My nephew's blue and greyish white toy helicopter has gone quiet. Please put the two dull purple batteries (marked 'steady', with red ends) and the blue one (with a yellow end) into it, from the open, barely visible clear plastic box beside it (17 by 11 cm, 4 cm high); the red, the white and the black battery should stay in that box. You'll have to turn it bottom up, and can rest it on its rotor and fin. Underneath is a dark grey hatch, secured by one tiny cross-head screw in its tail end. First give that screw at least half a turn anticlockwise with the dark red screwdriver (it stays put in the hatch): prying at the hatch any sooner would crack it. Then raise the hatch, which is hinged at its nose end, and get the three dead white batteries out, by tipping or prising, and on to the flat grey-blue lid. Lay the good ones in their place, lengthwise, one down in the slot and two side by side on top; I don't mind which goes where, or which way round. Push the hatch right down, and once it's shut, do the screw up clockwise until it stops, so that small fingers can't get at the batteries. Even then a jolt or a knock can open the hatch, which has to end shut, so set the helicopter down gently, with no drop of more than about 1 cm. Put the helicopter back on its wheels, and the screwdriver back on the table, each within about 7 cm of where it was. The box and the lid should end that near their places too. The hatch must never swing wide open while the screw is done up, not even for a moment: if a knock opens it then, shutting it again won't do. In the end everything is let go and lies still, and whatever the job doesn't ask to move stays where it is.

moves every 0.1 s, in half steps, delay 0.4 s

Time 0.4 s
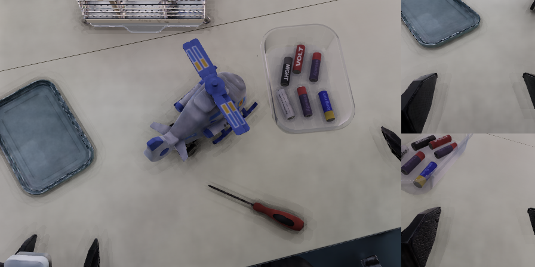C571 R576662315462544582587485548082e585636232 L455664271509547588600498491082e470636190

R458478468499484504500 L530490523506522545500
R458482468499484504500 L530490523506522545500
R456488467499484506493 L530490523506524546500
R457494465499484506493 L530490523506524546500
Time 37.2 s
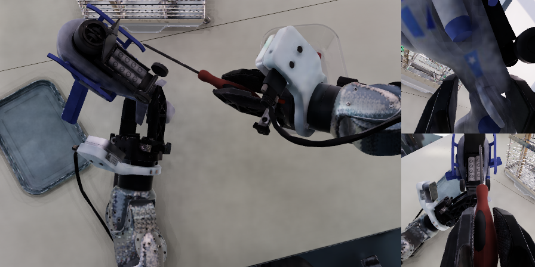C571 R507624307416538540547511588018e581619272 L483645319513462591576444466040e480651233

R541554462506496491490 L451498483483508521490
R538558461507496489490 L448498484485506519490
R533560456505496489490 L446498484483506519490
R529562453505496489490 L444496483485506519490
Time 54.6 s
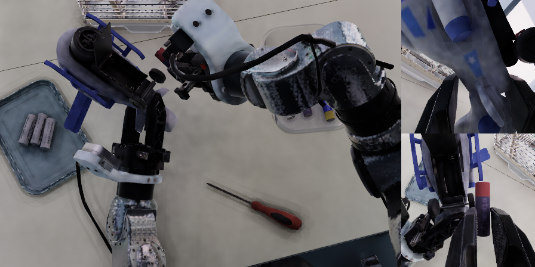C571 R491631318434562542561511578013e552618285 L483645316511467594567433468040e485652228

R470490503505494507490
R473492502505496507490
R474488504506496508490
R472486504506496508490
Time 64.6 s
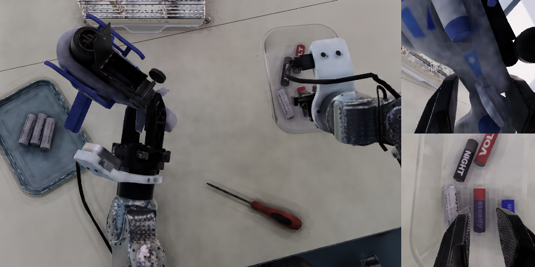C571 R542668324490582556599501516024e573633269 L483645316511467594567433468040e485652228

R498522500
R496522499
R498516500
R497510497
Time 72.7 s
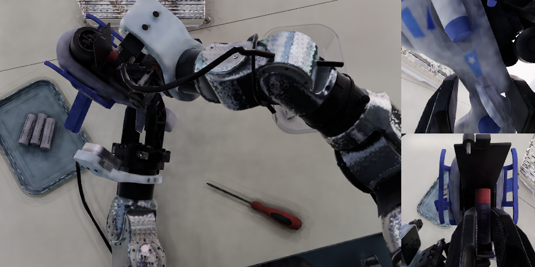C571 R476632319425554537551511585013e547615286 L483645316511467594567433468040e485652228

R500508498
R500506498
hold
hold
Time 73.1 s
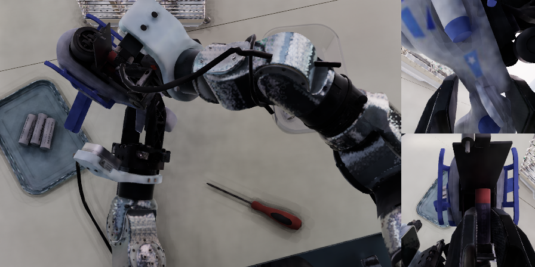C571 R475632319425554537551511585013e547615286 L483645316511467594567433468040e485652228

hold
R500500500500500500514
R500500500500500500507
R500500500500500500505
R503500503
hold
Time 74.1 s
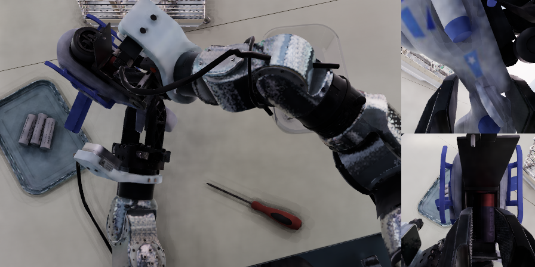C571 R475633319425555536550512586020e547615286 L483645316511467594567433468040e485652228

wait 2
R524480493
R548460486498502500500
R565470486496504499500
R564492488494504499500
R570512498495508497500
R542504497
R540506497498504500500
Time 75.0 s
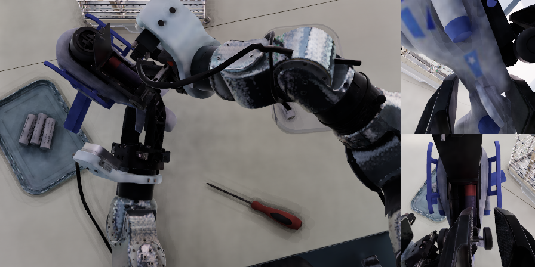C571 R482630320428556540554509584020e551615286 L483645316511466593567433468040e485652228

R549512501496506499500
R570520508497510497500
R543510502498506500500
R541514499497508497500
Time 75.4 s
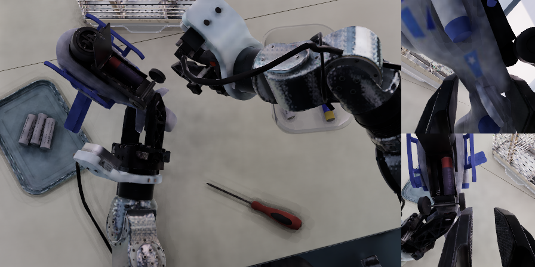C571 R494632320432559543559509580020e559617285 L483645316511467594567433468040e485652228

R548520499495514495500
R567530503494520492500
R541516499495512497500e530500486
R539518499495516495500e526500485
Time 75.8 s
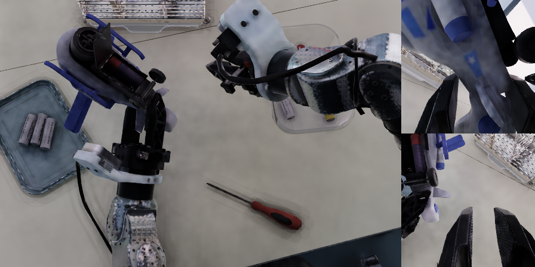C571 R505636322438562547565508575020e566618282 L483645316511467594567433468040e485652228

R546528498494522492500
R546532496493520494500
R550532497492524492500
R555534500492530488500
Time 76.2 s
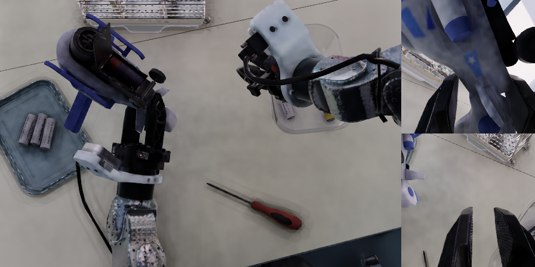C571 R516640323447567552574506567020e571620279 L483645316511467594567433468040e485652228

R539526499494524492500
R542530497494526492500
R550536497492530488500
R538528496494522492500
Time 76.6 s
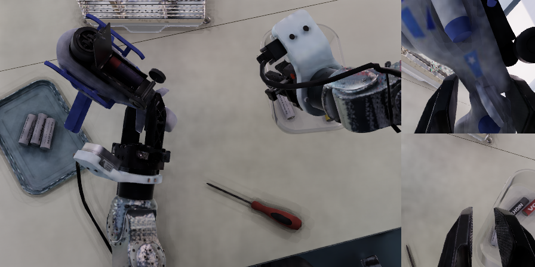C571 R525647323461572557583502555020e575621276 L483645316511467594567433468040e485652228

R535526498494522492500e496524489
R538530496494522492500e493528486
R540532497494524492500
R529518500497516493500
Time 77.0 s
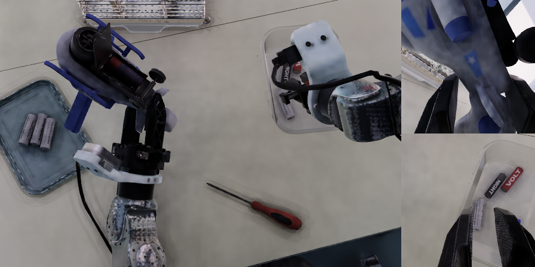C571 R534652323477577560592497540020e577623274 L483645316511467594567433468040e485652228

R520516501497514495505
R518518500497514497505
R519520498495512497500
R515518497495510497500
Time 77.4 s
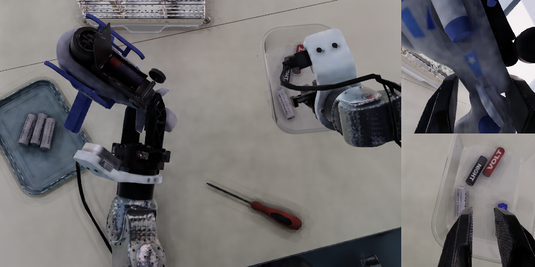C571 R541657323489580559596492529020e577627272 L483645316511467594567433468040e485652228

R515516497497508497500e487520493
R513518495496508499500e487522493
R513516497496508499500
R518510500497510495500
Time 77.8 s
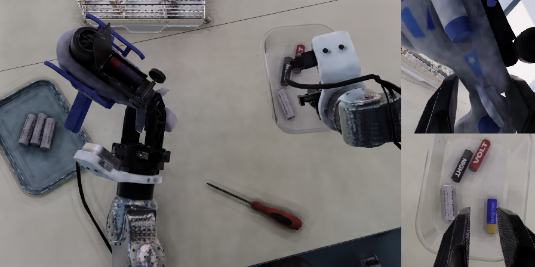C571 R544659323496580559597489521024e577628271 L483645316511467594567433468040e485652228

R509510498496506499500
R500508498
R497506497
R497506497
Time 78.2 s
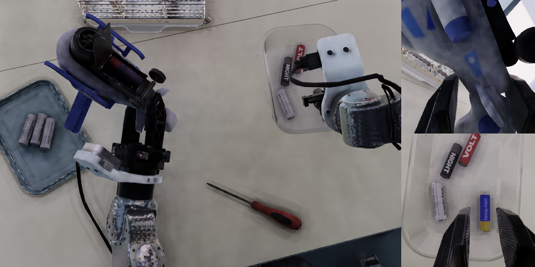C571 R547661323501581558598487516024e575630270 L483645316511467594567433468040e485652228

R495506497
R497506497
R497504497
hold
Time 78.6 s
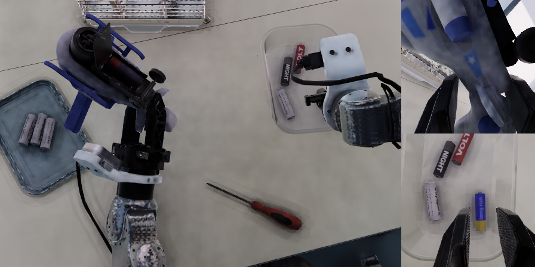C571 R548662323503582558598486514024e575630270 L483645316511467594567433468040e485652228

hold
hold
R502518502510508500500
R502532502516514502500
R501524506518514500500
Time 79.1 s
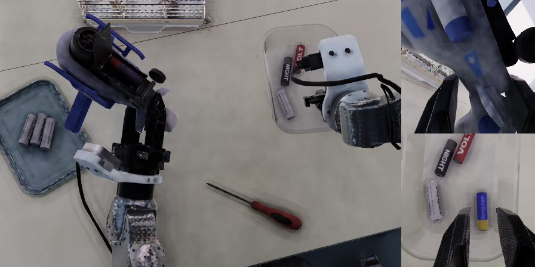C571 R548662323503582557598487515024e575631269 L483645316511467594567433468040e485652228

R501514513516510500500
R500516508511504498500
R501518504507502497500
R499514504
R499514504
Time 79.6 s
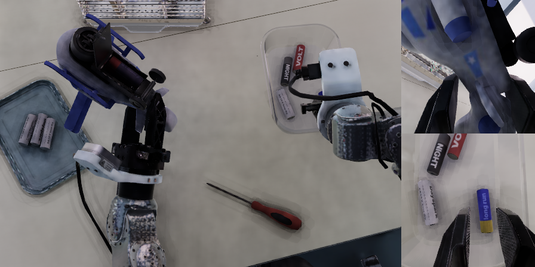C571 R549667323506579562599487506024e575635265 L483645316511467594567433468040e485652228

R502516502
R502518502
R500518502
R500518502
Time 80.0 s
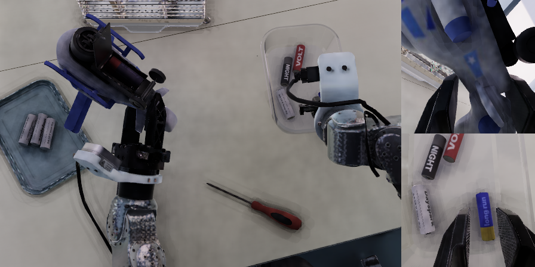C571 R549670324508576564599487504024e574636264 L483645316511467594567433468040e485652228

R500512500
R500506498
R499504496
R499504496
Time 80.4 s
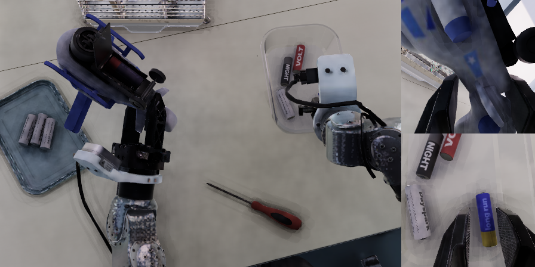C571 R549672324508576565599487503024e574637264 L483645316511467594567433468040e485652228

R499504496
R499504496
R499504496
R499504496
R499504496
R499504496
R498504498
R500504498
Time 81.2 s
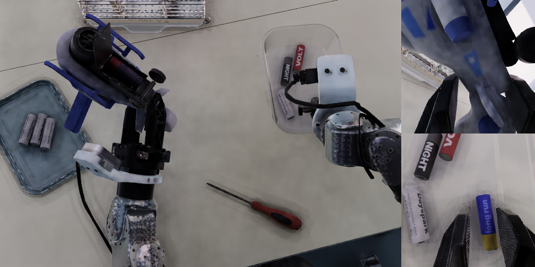C571 R549673325508576565599487503024e574637264 L483645316511467594567433468040e485652228

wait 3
R500502498500500502475
R500502498500500502475
R506500499500502498487
R506500499500502498487
R506500499500502498487
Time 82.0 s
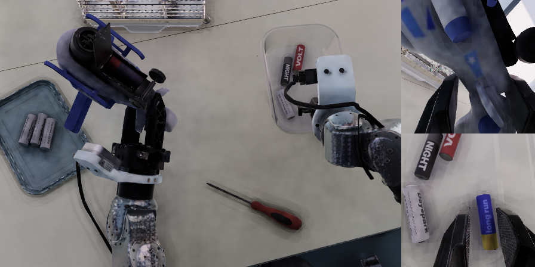C571 R549673325507575565599487504019e574637264 L483645316511467594567433468040e485652228

R504500499
hold
hold
hold
hold
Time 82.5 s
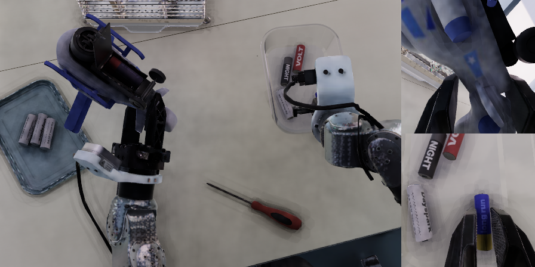C571 R548673325507575565599488504013e574637264 L483645316511467594567433468040e485652228

hold
R497472493
R492442488
R472412487503492507490
R458390496509486512490
R440398501512474519490
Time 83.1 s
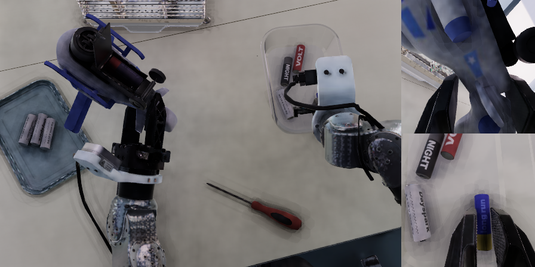C571 R549673324509576565599486503013e574637264 L483645316511467594567433468040e485652228

R428412502513466524490
R423426505513460525490
R423430507512458527490
R423432507512458527490
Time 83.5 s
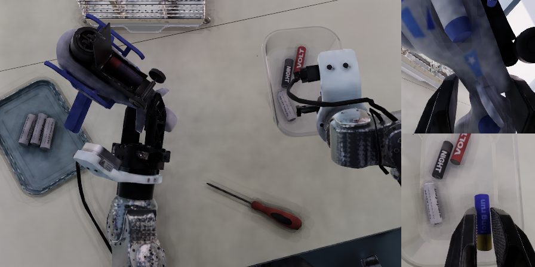C571 R547662321506576564599486508013e574635266 L483645316511467594567433468040e485652228

R423432507513460525490
R421432504513460525490
R419434504513460525490
R413434503513460525490
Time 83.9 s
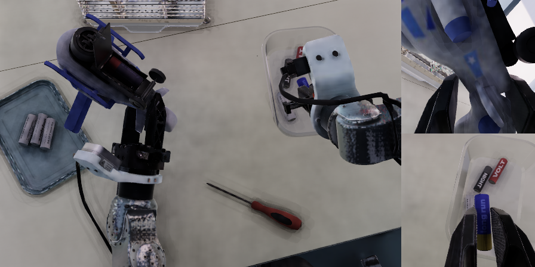C571 R536652321482573566595496530013e574632269 L483645316511467594567433468040e485652228

R409432502513460525490e483468531
R410436498511466523490e481468530
R413444496510470521490
R412448492508472520490
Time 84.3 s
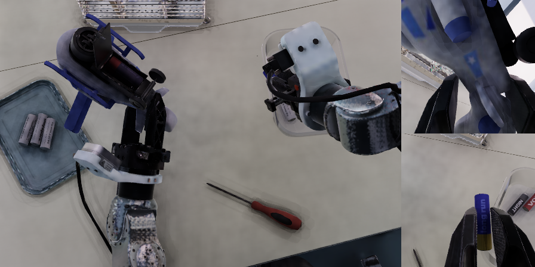C571 R523643320457566562585506553013e572629274 L483645316511467594567433468040e485652228

R413450492509476516490
R413452492509480514490
R410452490509482514490
R440462494506488512490
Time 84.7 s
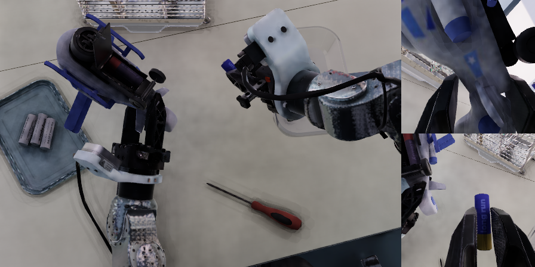C571 R509635319438558553571512569013e567625278 L483645316511467594567433468040e485652228

R442462495506488512490
R440462494506490512490
R432458493507488514490
R442462495508490512490
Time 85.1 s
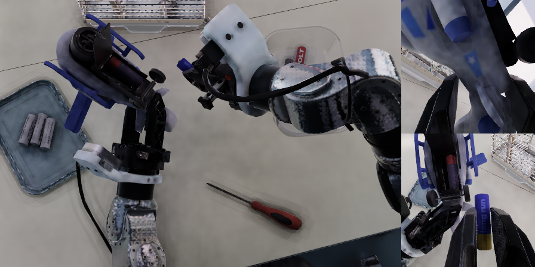C571 R495631317429553547561514578013e560623282 L483645316511467594567433468040e485652228

R455464498508492510490
R463472502506494508490
R468480505506496508490
R470482507506498508490
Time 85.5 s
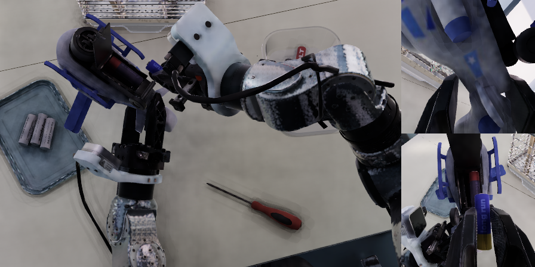C571 R486628315425550542556516581013e554622284 L483645316511467594567433468040e485652228

R470480507506498510490
R472478506506498508490
R472478506506496508490
R472478506506496508490
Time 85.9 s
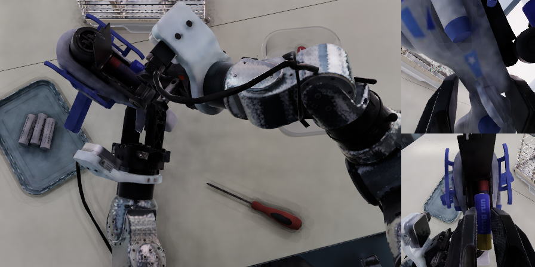C571 R482629315423550541554516583013e552621284 L483645316511467594567433468040e485652228

R476476505506496508490
R481472502506498508490
R485468501506498508490
R485468501506498510490
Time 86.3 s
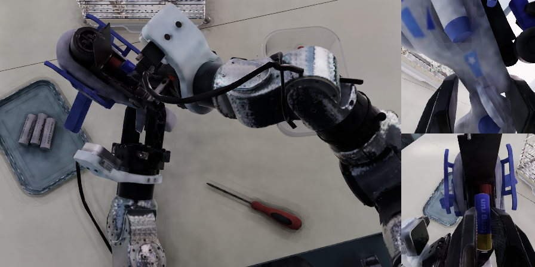C571 R479630316423550541554516583013e550621284 L483645316511467594567433468040e485652228

R485468501506498510490
R485468501506498510490
R490474500505498505490
R494482501
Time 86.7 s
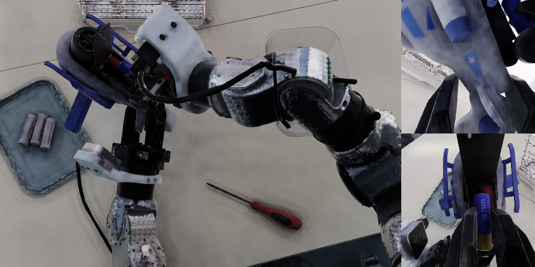C571 R478631317423550540554516583013e549621284 L483645316511467594567433468040e485652228

R496490499
hold
hold
hold
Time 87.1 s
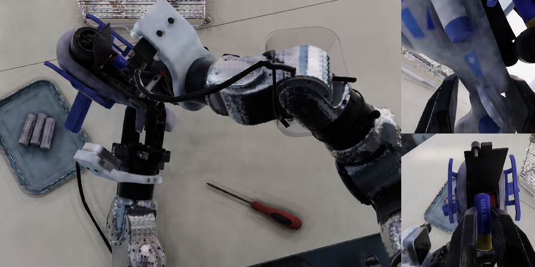C571 R477628317422547541553515584013e549620284 L483645316511467594567433468040e485652228

hold
R495508503
R491514504500500502490
R489516504
R491520502
R491522502
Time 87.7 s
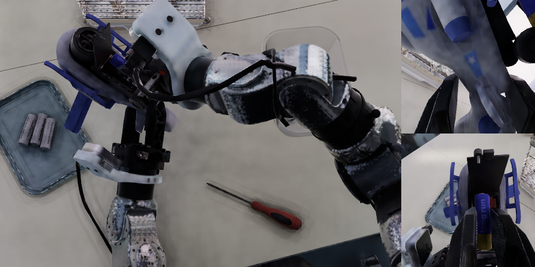C571 R477627317421546541552515584013e548620285 L483645316511467594567433468040e485652228

R494518501
R494518501
R493518503
R496516501
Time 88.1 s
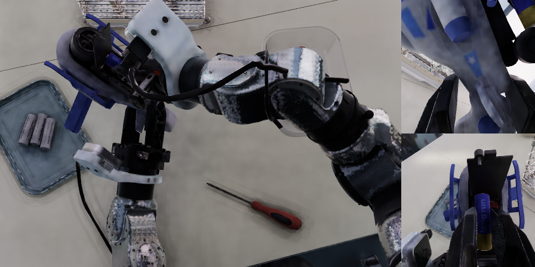C571 R475628317420544541552516584013e548621284 L483645316511467594567433468040e485652228

R500512500
R500508498
R500508498
R500508498
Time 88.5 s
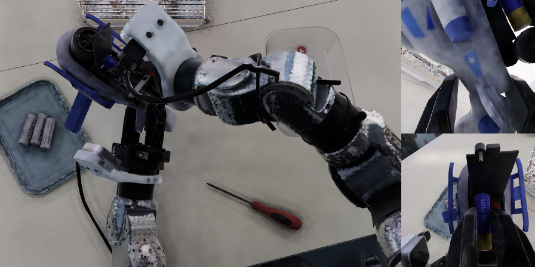C571 R473630318420544541552516584013e547621284 L483645316511467594567433468040e485652228

R500508498
R500506498
R500504500
hold
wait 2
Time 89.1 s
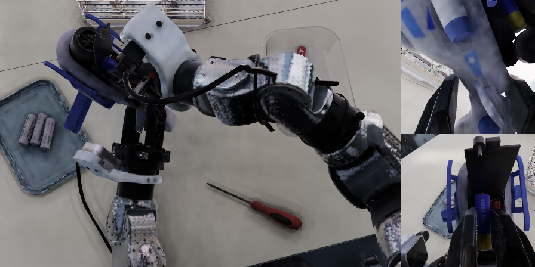C571 R473631318421545541552516584013e547621284 L483645316511467594567433468040e485652228

hold
R500500500500500502514
R500500498500500502507
R500500500500500500505
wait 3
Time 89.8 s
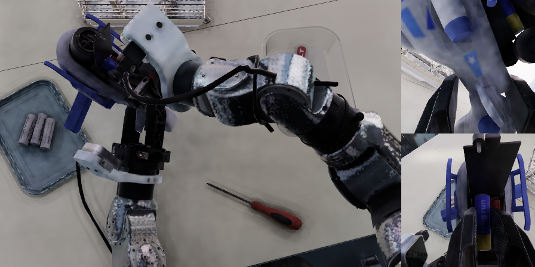C571 R473632318421545541552517584018e547621284 L483645316511467594567433468040e485652228

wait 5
R524478493500498490500
R546456486500494482500
R537418490502494490485
R515396499503496505485
R479416518500498508488
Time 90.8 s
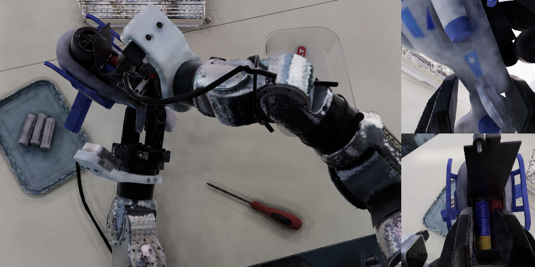C571 R474632318421546541553515584020e547620284 L483645316511467594567433468040e485652228

R459446536
R449474542494502499500
R451510542492502490500
R456538539489502483500
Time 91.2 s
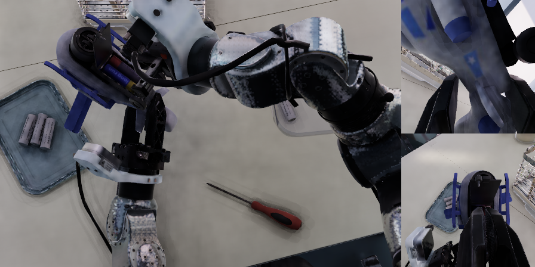C571 R478617318422547541550510586001e547612287 L483645316511467594567433468040e485652228

R498550516491504486500
R543548493496506491500
R562544471
R551546454 L498492498
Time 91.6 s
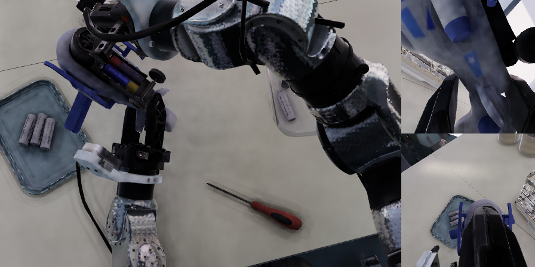C571 R468611322421549538549512587000e540602287 L483645316511467594567433468040e485652228

R533534464 L498490498
R520524474 L500496500
R515528481
R516536483 L500504500
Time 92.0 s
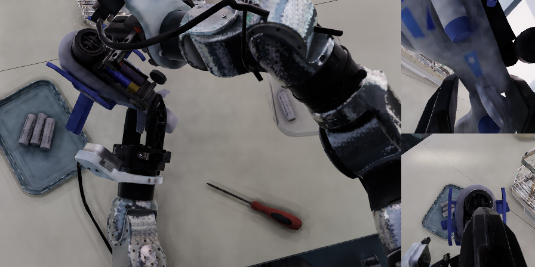C571 R474620322426554539553511584000e542606287 L483646316511468594567432469040e485652228

R509520490
R504518493
R503522495
R505526495
